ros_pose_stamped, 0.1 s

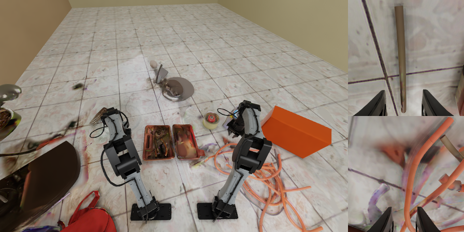R 375 -308 126, 0 1 -100, -76 -65 -1, 23. L 344 348 96, 0 -1 -100, 13 -99 1, 35. Camera -66 76 841, 64 -3 -77, -1 -100 3
right_pose: {position: {x: 0.3747, y: -0.3078, z: 0.1263}, orientation: {x: -0.909, y: 0.416, z: -0.001, w: 0.003}}
right_gripper: {position: 0.0234}
left_pose: {position: {x: 0.3439, y: 0.3477, z: 0.0964}, orientation: {x: 0.998, y: 0.066, z: -0.001, w: 0.003}}
left_gripper: {position: 0.0351}

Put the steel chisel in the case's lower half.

right_pose: {position: {x: 0.3746, y: -0.3078, z: 0.1262}, orientation: {x: -0.909, y: 0.416, z: -0.001, w: 0.003}}
right_gripper: {position: 0.0231}
left_pose: {position: {x: 0.3448, y: 0.3508, z: 0.0896}, orientation: {x: 0.998, y: 0.066, z: 0.007, w: -0.002}}
left_gripper: {position: 0.0437}
